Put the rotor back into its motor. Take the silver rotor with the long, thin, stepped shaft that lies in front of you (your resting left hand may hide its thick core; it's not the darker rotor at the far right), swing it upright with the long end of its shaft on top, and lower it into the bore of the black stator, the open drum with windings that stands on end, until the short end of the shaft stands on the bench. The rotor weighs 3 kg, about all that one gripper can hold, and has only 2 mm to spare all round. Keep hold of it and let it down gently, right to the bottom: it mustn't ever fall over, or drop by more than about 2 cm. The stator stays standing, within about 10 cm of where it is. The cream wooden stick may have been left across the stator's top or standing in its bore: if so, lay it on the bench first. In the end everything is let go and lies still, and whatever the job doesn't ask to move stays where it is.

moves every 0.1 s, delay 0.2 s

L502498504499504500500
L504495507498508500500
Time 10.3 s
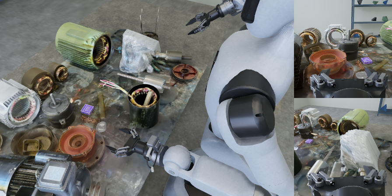C549 R550665512418557501503503600090e679637455 L462701371417529548549497587090e603678291

L507489512496515500495e474490462
L510485517494521501495e464488455
L512482520492525502491
L512481522493526501493
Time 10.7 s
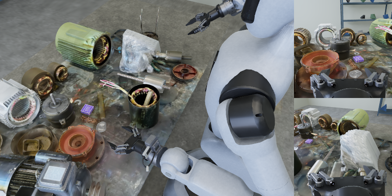C549 R550665512418557501503503600090e679637455 L465700375426531559562499578089e596675283

L511480522493527502490
L511480521492527502493
L511482520492527501490
L511481521492527502493
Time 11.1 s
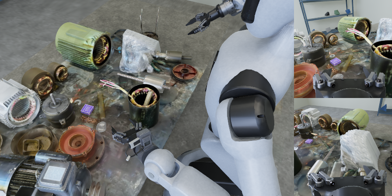C549 R550665512418557501503503600090e679637455 L471693384453538580587506548081e576670268

L510484521492527502490
L511485522493527501493
L511486522492527501490e422477505
L511487522492527501493e425483516
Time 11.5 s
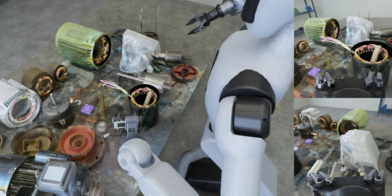C549 R550665512418557501503503600090e679637455 L477686393487547587599511509072e547664262

L510488521492527501490
L510490522493527501493
L510491524493527501490
L510493525493527501493
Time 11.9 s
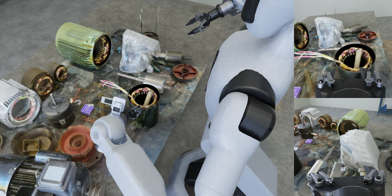C549 R550665512418557501503503600090e679637455 L483681402521556580594510468063e519659270

L511496525493527500490e443485554
L511501524493527500493e447478555
L509505519493525501491
L508505518493521501494
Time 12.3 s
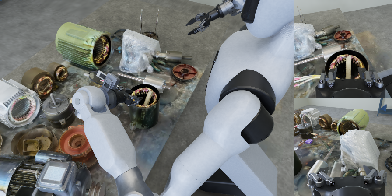C549 R550665512418557501503503600090e679637455 L489679411549563560574505433055e496657290

L504505511494515501494e468455527
L502505507496510501500e479465520
L499504502498504501500
L499502501
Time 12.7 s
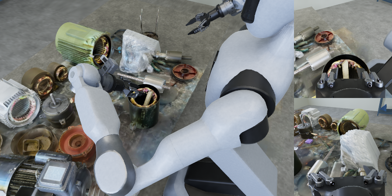C549 R550665512418557501503503600090e679637455 L493680418563567540553500415049e482643305

hold
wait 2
L502504503500500500494
L504508505500500500494
L509516508499500500490e497493503
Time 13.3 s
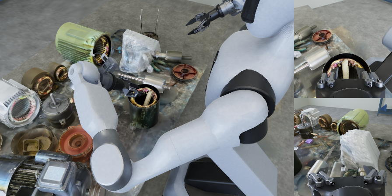C549 R550665512418557501503503600090e679637455 L493681418563568537552500414048e480639307

L513522509499500499492e496492504
L515522508499501500491
L517520509500501500494
L517516508500501500494
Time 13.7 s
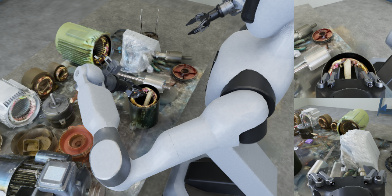C549 R550665512418557501503503600090e679637455 L496688422563568538552499415039e479638308

L515514505e497494503
L510509504e496489502
L506507501
L504503501500501500466
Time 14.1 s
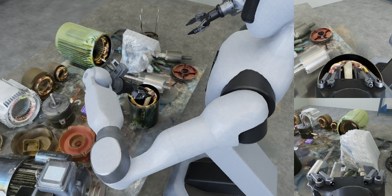C549 R550665512418557501503503600090e679637455 L501694425563568538552499415035e479639310

L503501501500501500466
L502500500500500500476
L502500500500500500480
L502500500500500500480
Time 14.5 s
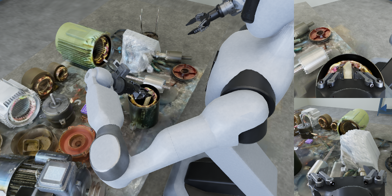C549 R550665512418557501503503600090e679637455 L502695425563568537551499414022e478637310

L501500500500500500480
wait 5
L503494501
L505487502
L508473504
L509464505
L509453506e493473502
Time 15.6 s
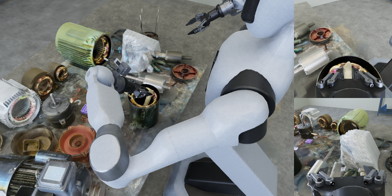C549 R550665512418557501503503600090e679637455 L503692426563568537552499415022e478636310

L507446505e493468503
L503440503
L502437502
L501433502
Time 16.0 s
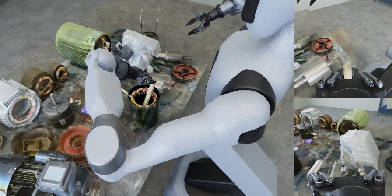C549 R550665512418557501503503600090e679637455 L507673428563568537552499414022e475627311

L501432501
L493448481498494502490e505462477
L484463462496487504490e515463452
L476488446495483506490
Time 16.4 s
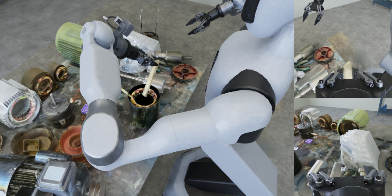C549 R550665512418557501503503600090e679637455 L508648427563568537553498415022e475616309

L479502442495483506490
L479510439494482506490
L479509439494482506490e544491439
L480512440494482506490e547494445
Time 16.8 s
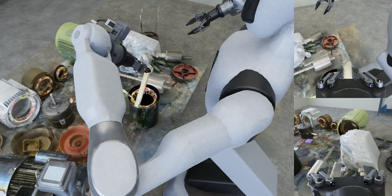C549 R550665512418557501503503600090e679637455 L499643406548575546572497430022e485608286

L480516441494482505490
L482528447494485504490
L484537451495486504490
L490549464496490502490
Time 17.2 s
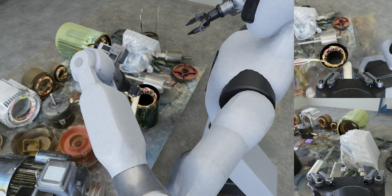C549 R550665512418557501503503600090e679637455 L489649382529582549587499451022e503608265

L494557474498494501490
L499564485499497500490
L501566491
L505567496
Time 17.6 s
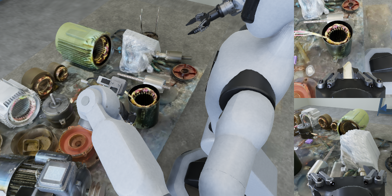C549 R550665512418557501503503600090e679637455 L484669369518585549593501463022e516612255

L504566498
L508557510
L513549522
L516542528
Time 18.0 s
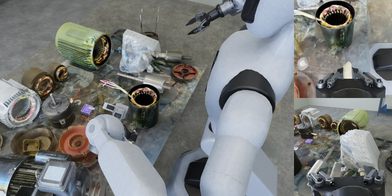C549 R550665512418557501503503600090e679637455 L484695369518585549593501464022e516614256

L516541527
L513542521e476521519
L510543517e480523518
L506540512
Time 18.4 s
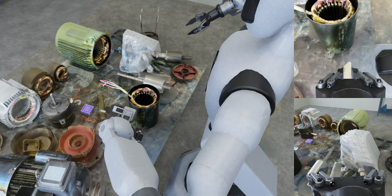C549 R550665512418557501503503600090e679637455 L489711380518585549593501463020e506618263

L505536508
L504530503
L503526501
L501519500
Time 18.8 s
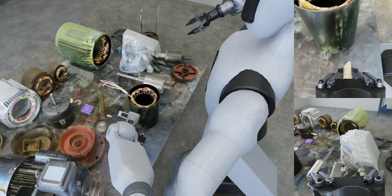C549 R550665512418557501503503600090e679637455 L492726385518585549593501464020e500625269

L501513499
L500507499499500499529
L500503499499500499529
L500503498499500500526
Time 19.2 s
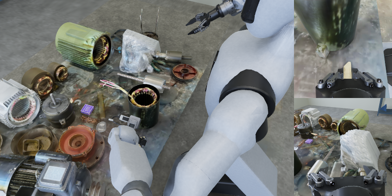C549 R550665512418557501503503600090e679637455 L492732386519585549593500464021e498627271

L500501498500500500511
hold
hold
hold
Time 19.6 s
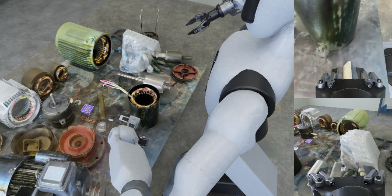C549 R550665512418557501503503600090e679637455 L492732386519586548593500464046e498627271

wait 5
R493504496 L499491499
R486508492500501499500 L499482498
R472513483499501497494e498486516 L497463499501502501500
R463517477499501496494e495481526 L498449500502503503500
R458525470499500494491 L499443506507514511500
